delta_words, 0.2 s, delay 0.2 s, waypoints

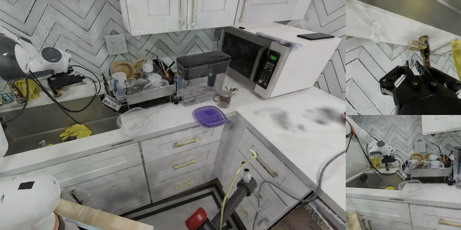R -676 448 914, -48 60 65, -81 -1 -59, 30. Camera 588, 0 64 77, 100 1 0

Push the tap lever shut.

R left 21 down 34 away 41 tipaway 0 open 1
